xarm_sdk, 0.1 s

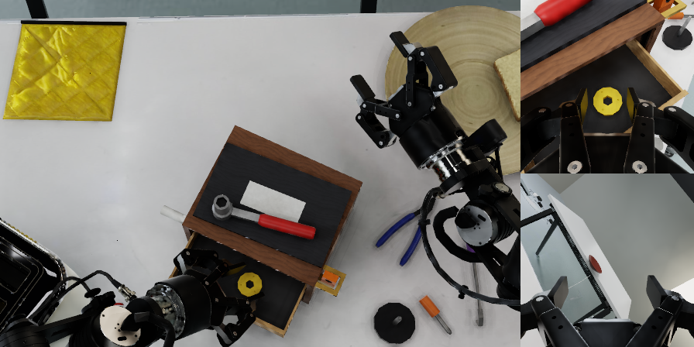R 589 -161 246, 88 48 1, 26 -50 83, 87. L 320 17 95, 35 -62 -71, -87 -49 0, 47. Camera 101 5 1175, 33 -1 -94, -3 -100 0
right.set_servo_cartesian([589.4, -160.9, 246.1, 89.0, -34.0, 119.1])
right.set_gripper_position(850)
left.set_servo_cartesian([319.6, 17.3, 94.9, -179.7, -45.0, -61.1])
left.set_gripper_position(455)

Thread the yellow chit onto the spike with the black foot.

left.set_servo_cartesian([320.6, 14.2, 89.1, -179.7, -45.0, -61.2])
left.set_gripper_position(463)
